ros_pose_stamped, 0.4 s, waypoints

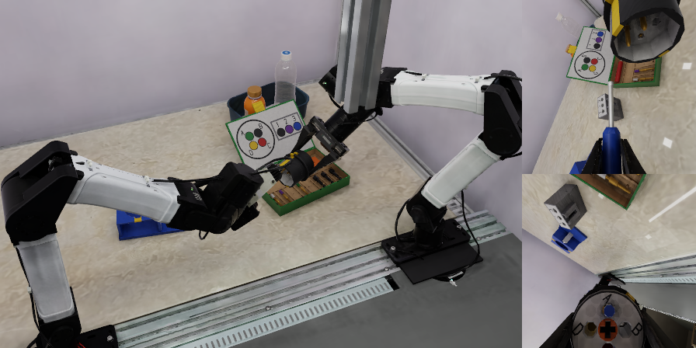R 172 -164 182, 2 74 -67, -79 -40 -46, 56. L 148 -14 167, 74 -50 -45, -64 -35 -68, 15. Camera -643 245 909, 72 -27 -64, -36 -93 -1
right_pose: {position: {x: 0.1719, y: -0.1636, z: 0.1820}, orientation: {x: -0.819, y: 0.407, z: 0.172, w: 0.367}}
right_gripper: {position: 0.0561}
left_pose: {position: {x: 0.1478, y: -0.0138, z: 0.1675}, orientation: {x: -0.636, y: 0.564, z: -0.522, w: 0.071}}
left_gripper: {position: 0.0153}

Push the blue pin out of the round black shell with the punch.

right_pose: {position: {x: 0.1755, y: -0.1684, z: 0.1776}, orientation: {x: -0.819, y: 0.422, z: 0.155, w: 0.357}}
right_gripper: {position: 0.0151}
left_pose: {position: {x: 0.2056, y: -0.0005, z: 0.1522}, orientation: {x: -0.684, y: 0.596, z: -0.417, w: -0.059}}
left_gripper: {position: 0.0000}
